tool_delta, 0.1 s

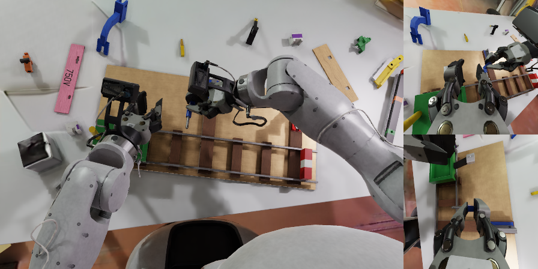R 77 781 266, -77 64 -3, 14 20 97, 12. L -14 727 249, 37 45 81, 92 -30 -25, 26. Camera 868, 13 96 24, 99 -14 0

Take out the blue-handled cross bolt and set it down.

R497510515502492474488 L537452522503493509501
